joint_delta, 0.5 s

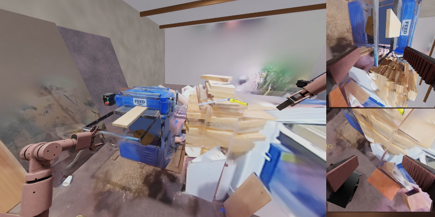R joints -13 19 93 -78 72 132 -12, 512 -540 1176, 51 16 -85, 37 -93 5, 81. L joints -111 -107 79 -132 0 86 -78, 628 386 932, 87 -21 -45, 44 -10 89, 81. Torso joints 0. Base. Camera 48 -1 1366, 92 1 -39, 0 -100 -1

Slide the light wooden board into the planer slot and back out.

B524506497
